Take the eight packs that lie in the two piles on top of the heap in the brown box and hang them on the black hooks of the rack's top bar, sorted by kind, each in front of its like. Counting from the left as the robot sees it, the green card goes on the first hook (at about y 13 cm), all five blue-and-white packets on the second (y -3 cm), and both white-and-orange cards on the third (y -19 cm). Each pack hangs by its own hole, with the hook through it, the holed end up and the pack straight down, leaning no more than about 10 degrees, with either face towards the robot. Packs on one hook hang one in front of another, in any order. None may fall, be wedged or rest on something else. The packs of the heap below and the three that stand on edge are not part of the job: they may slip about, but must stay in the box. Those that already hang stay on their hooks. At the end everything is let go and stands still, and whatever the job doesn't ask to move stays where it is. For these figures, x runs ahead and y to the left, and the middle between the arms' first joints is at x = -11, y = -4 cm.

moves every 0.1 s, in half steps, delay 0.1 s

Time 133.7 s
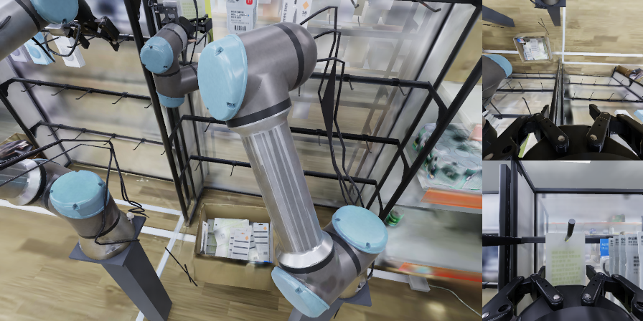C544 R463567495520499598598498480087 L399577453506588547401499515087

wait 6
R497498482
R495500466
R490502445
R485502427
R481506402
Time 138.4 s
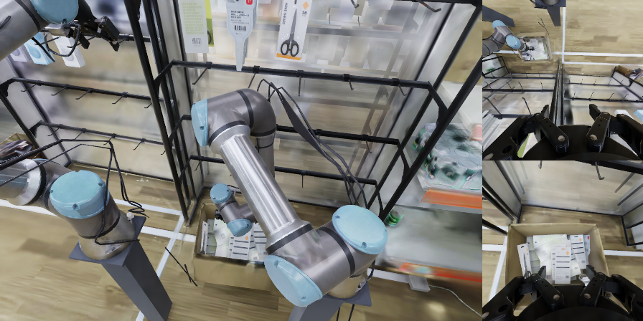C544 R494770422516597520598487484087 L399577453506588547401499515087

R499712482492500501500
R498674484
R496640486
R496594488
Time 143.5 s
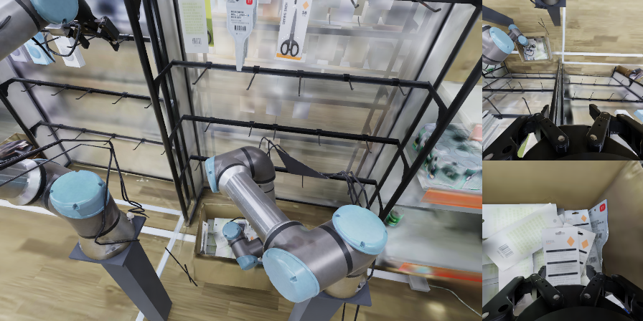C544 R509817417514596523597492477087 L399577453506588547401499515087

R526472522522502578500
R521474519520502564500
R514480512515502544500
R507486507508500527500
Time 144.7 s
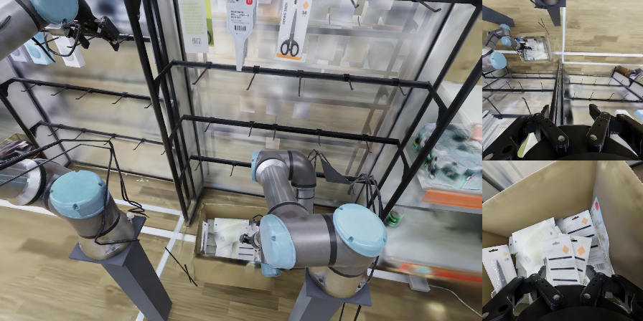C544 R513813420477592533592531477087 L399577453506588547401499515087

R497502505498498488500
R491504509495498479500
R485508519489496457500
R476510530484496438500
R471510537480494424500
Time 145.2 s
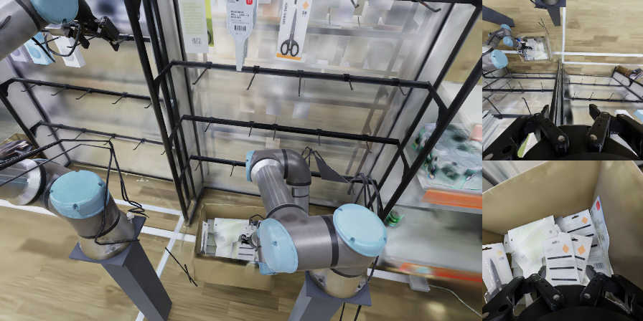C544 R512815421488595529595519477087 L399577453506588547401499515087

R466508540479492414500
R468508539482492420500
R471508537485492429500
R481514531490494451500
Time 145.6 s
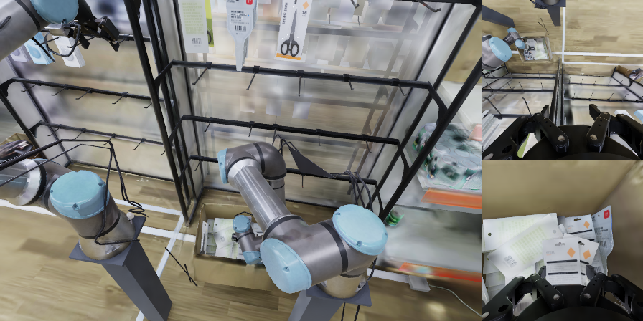C544 R509817424520596520597485479087 L399577453506588547401499515087

R488522526495496468500
R493522521497498482500
R497522519499500492500
R505518507
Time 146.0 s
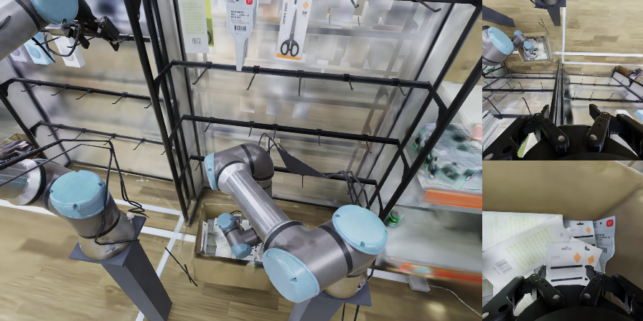C544 R508819427532593518594472481087 L399577453506588547401499515087

R513510504
R522504501502506500500
R530500497502512502500
R536498495505518503500
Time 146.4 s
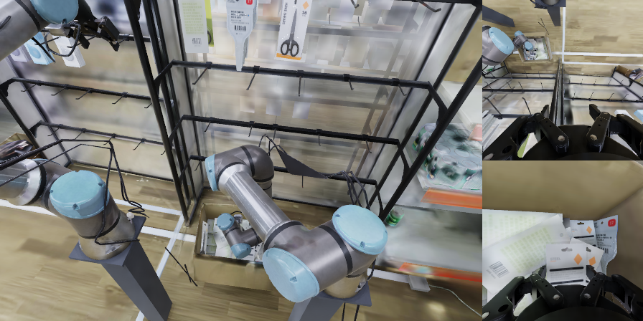C544 R509821428532593517594471480087 L399577453506588547401499515087

R541496492505524505500
R543496491505526507500
R543496491505528509500
R543496491505528509500
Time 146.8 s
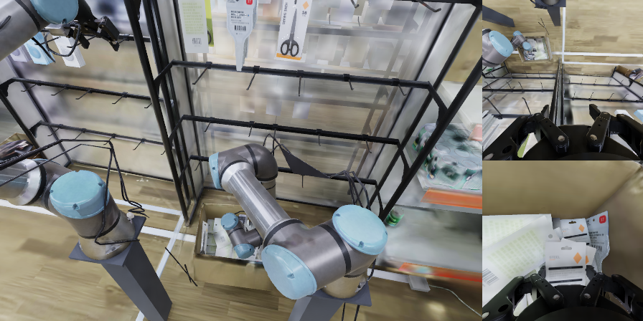C544 R514820427532593516592474470087 L399577453506588547401499515087

R543496491507528507500
R527486492505522505500
R513476492503514504500
R502466486511506517500
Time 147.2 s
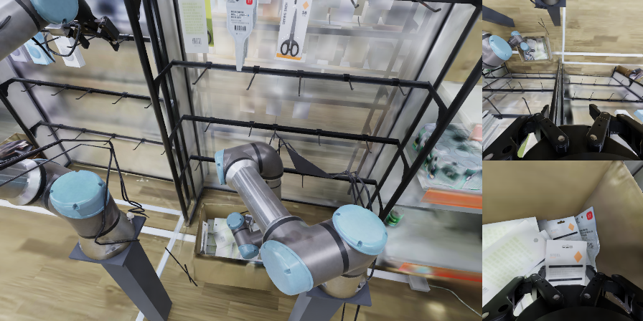C544 R519819425531594515589477460087 L399577453506588547401499515087

R494454487521498529500
R495458483536494547500
R497464480546490562500
R501476478544490560500
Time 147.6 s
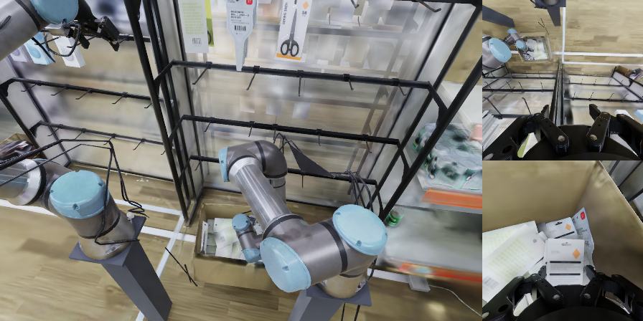C544 R518815423517596524591494459087 L399577453506588547401499515087

R501480482541490554500
R500484486530492538500
R501488492520494523500
R499492496510496513500
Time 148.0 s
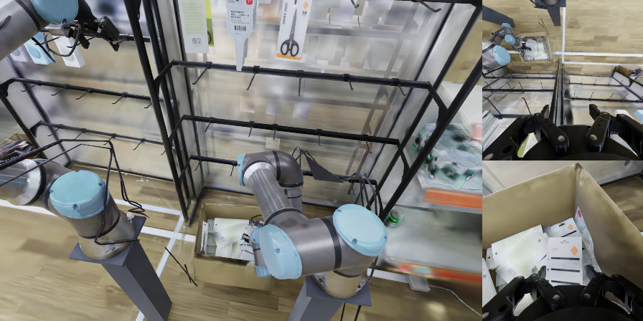C544 R518813421496592539591519464087 L399577453506588547401499515087

R500496498505498505500
hold
hold
hold
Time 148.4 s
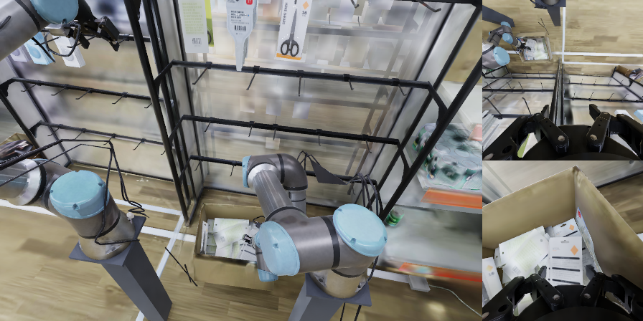C544 R518813421494591541591522465087 L399577453506588547401499515087

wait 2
R503508510500498502500
R507516517499496504500
R506526523499496506500
R504536526
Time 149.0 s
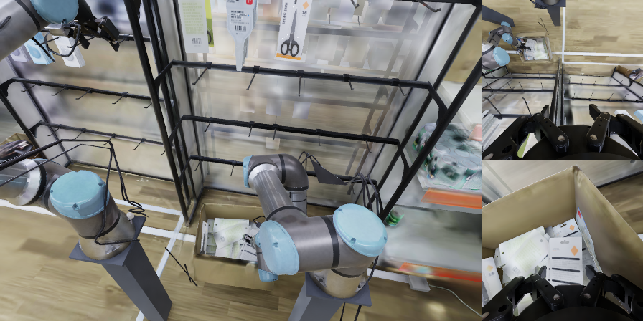C544 R519814422492591540591523466087 L399577453506588547401499515087

R502540524
R497542523
R495538519
R495532517
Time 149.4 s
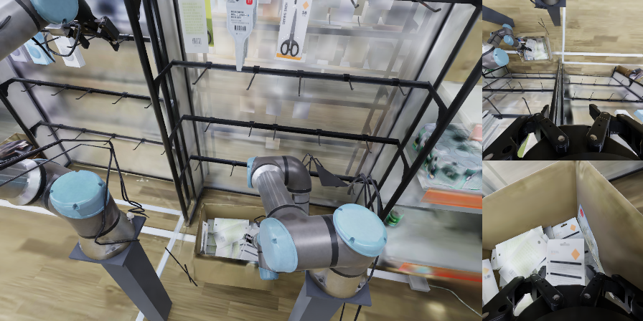C544 R519818425490591540591524467087 L399577453506588547401499515087

R492524515
R490520512
R492518511
R494518511
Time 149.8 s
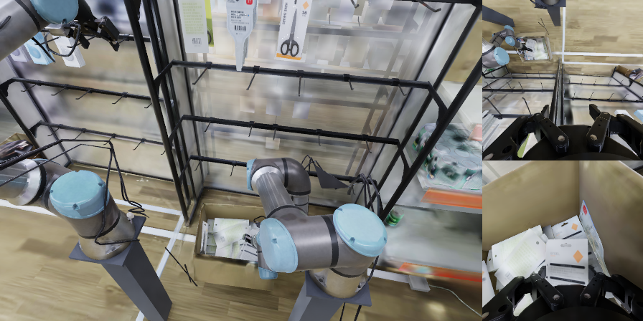C544 R518821426490591540591525467087 L399577453506588547401499515087

R496518511
R496520511
R497514507
R497510505
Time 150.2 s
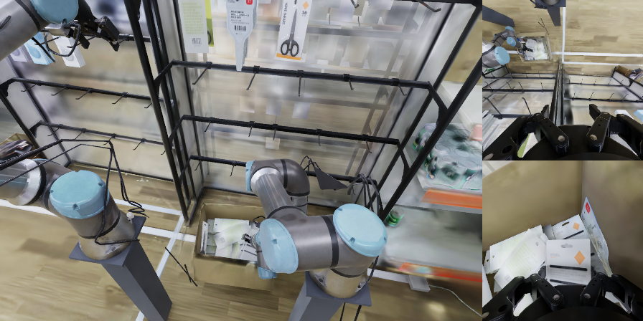C544 R517823427490591540591525467087 L399577453506588547401499515087

R498506502500500498488
R498504502500500498488
R498502502500500498488
hold
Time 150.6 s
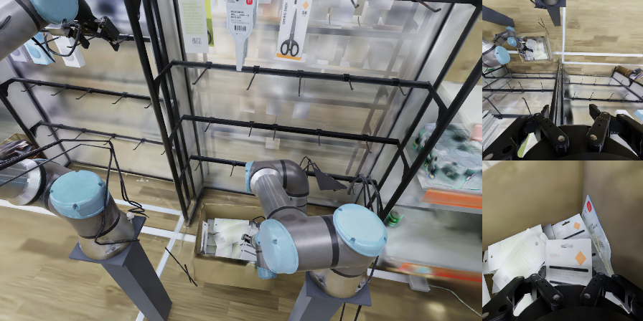C544 R517824428491591540591524467084 L399577453506588547401499515087

R500500502500500500492
R500500502500500500492
R500500500500500500492
hold
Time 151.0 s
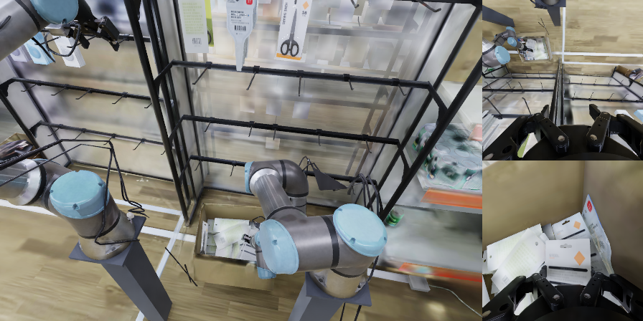C544 R517824428491591540591524467084 L399577453506588547401499515087

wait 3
R498486500510500497490
R498472500519500491490
R496454499530498487490
R495442495538498482490
R494426489547498477490
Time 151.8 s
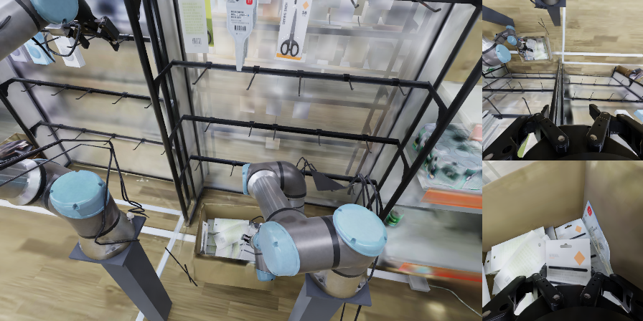C544 R517821428494588548592523469084 L399577453506588547401499515087

R492414485555498473490
R495394491553498476490
R498378498547498479490
R508352513534498487490
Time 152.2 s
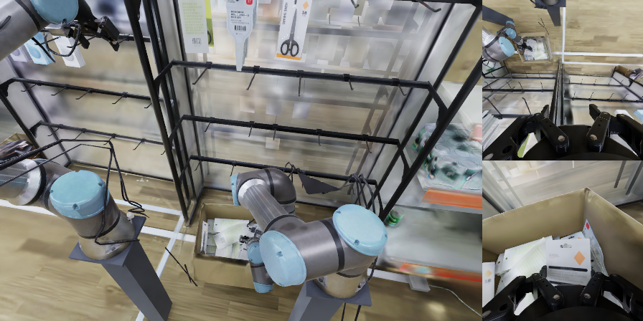C544 R516810427502576565595519475084 L399577453506588547401499515087

R516330524525498490490
R520324535517498495490
R522326539512500498490
R519356533508500499490
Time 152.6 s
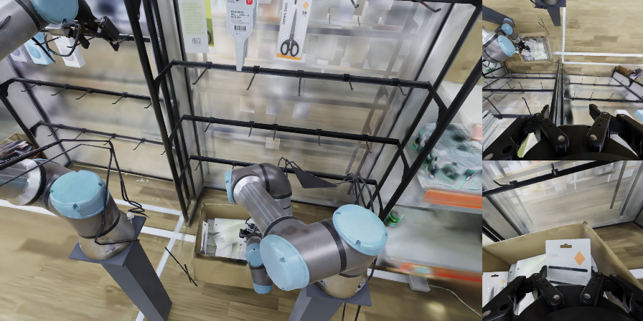C544 R518791430505569573596518477083 L399577453506588547401499515087

R514384528
R509422519
R506452513
R503472508
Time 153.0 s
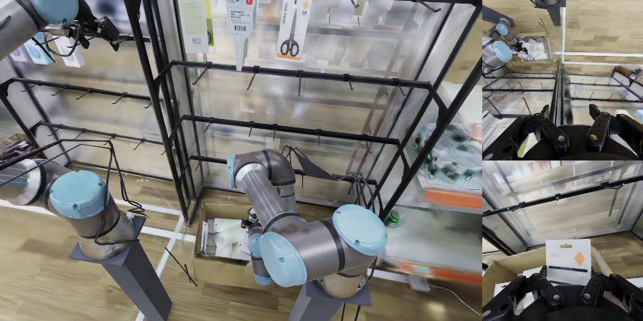C544 R519778432505567574596518477083 L399577453506588547401499515087

R503486506
R501492504
R500494502
R500496502
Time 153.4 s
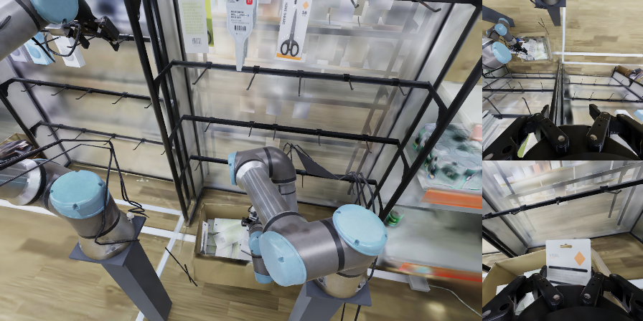C544 R520776433505567574596518477083 L399577453506588547401499515087

hold
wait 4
R500482500502500498490
R500462500501500496490
R500416500503502491490
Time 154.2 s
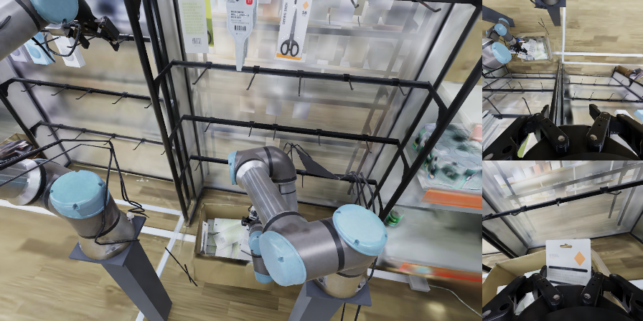C544 R520775433505567574596518477083 L399577453506588547401499515087

R500376500502502486490
R500334500503502481490
R500302500505502479490
R500282500505502477490
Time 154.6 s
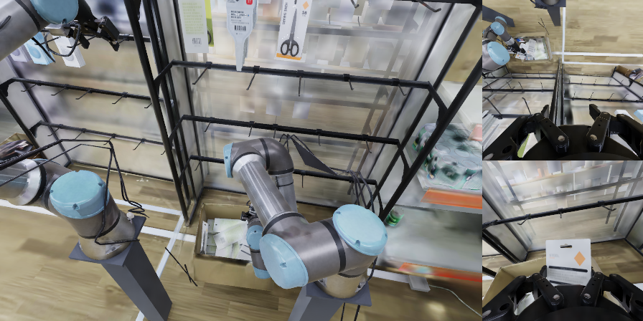C544 R520760434509566575596512477083 L399577453506588547401499515087

R499270496507502479490
R495266493507500481490
R492264489508498485490
R487264484510494488490
